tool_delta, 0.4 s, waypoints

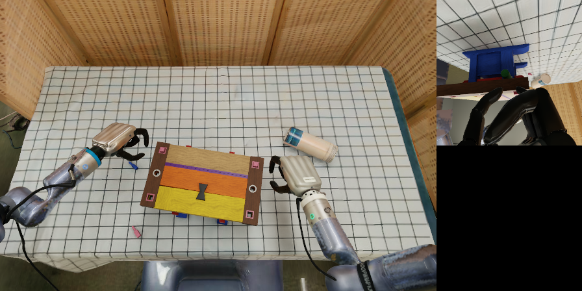R 141 686 183, -72 69 4, -3 -10 99, 21, tips -21 100 106, -40 120 134, -40 85 90, -52 87 72, -66 87 59. L -221 698 269, 75 63 -19, 29 -6 96, 22, tips 15 97 108, 39 117 135, 33 85 81, 45 87 64, 61 89 53. Camera 850, -1 93 38, 100 1 0

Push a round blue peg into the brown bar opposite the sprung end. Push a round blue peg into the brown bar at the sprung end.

R449443471508458472507t500500499i500499500 L558479483508548514506t500500499i500499500r500500500
